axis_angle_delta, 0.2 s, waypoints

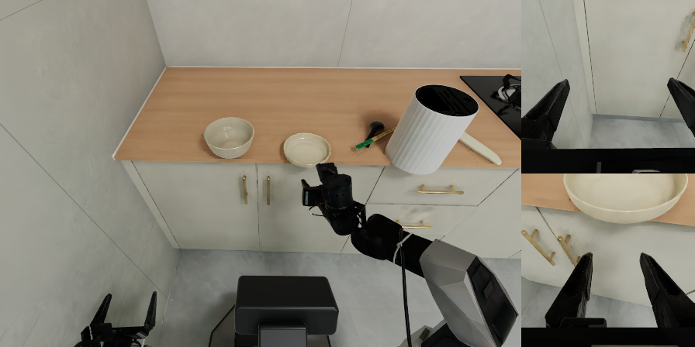R 393 -121 205, 92 18 -36, 18 -98 -4, 51. L 121 343 92, 100 4 -3, 4 -100 1, 106. Camera -64 20 753, 66 1 -75, 0 -100 -1

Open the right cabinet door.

right position: 1.4 3.7 -2.5; rotation: -0.63 0.65 0.42 2.3; gripper: 4.7
